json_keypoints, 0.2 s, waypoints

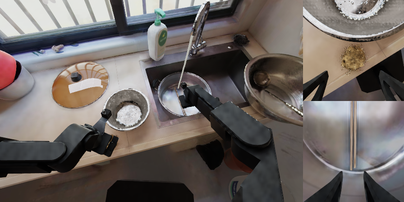R 607 -210 85, 2 0 -100, 27 -96 1, 35. L 351 163 281, 16 -5 -99, -35 -94 0, 87. Camera 247 -35 811, 47 4 -88, 4 -100 -2
{"right": {"points": [603.8, -209.7, 205.2, 599.3, -183.1, 85.1, 614.0, -236.1, 85.4]}, "left": {"points": [332.5, 170.0, 399.7, 332.8, 113.3, 281.2, 369.9, 213.6, 281.6]}}

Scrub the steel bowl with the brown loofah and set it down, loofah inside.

{"right": {"points": [602.6, -209.8, 218.7, 598.0, -181.0, 99.0, 613.0, -235.3, 98.6]}, "left": {"points": [332.6, 170.2, 399.8, 332.8, 112.8, 281.4, 370.4, 214.2, 281.7]}}
